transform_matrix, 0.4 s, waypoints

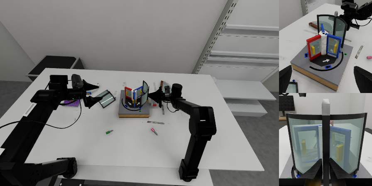R 429 -109 134, 10 100 -2, 100 -10 -1, 10. L 331 183 261, 47 -79 -40, -86 -52 2, 87. Camera -59 -33 739, 64 -1 -77, 2 -100 3
right matrix: 0.010 0.995 0.097 0.429 0.018 -0.097 0.995 -0.109 1.000 -0.008 -0.019 0.134; gripper: 0.010
left matrix: 0.220 -0.856 0.469 0.331 -0.332 -0.517 -0.789 0.183 0.917 0.018 -0.398 0.261; gripper: 0.087

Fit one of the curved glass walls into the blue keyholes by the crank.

right matrix: 0.000 0.995 0.097 0.429 0.015 -0.097 0.995 -0.097 1.000 0.001 -0.015 0.127; gripper: 0.000
left matrix: 0.218 -0.856 0.468 0.331 -0.333 -0.516 -0.789 0.183 0.918 0.016 -0.397 0.261; gripper: 0.088
